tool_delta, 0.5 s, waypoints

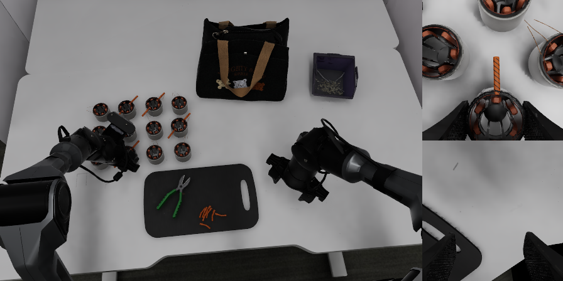R 173 800 269, -2 100 0, 77 2 -63, 62. L -236 869 382, 21 93 30, 81 1 -59, 46. Camera 897, -1 90 44, 100 1 0

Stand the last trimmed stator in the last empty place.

R500500500500500500501 L500501498500500500511
